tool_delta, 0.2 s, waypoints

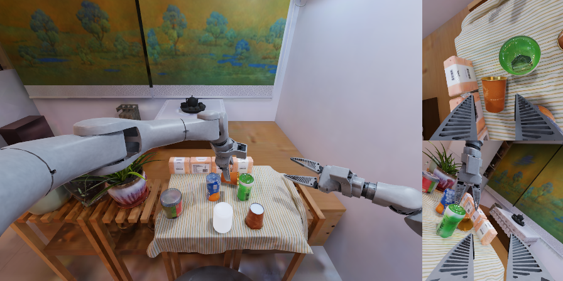R 351 474 576, -72 18 67, 47 -58 67, 74. L 97 544 633, 24 91 33, -21 38 -90, 80. Base. Camera 646, 1 51 86, 100 -1 0

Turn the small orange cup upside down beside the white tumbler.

R500500500500500500501 L499501510500500500494 B500500500
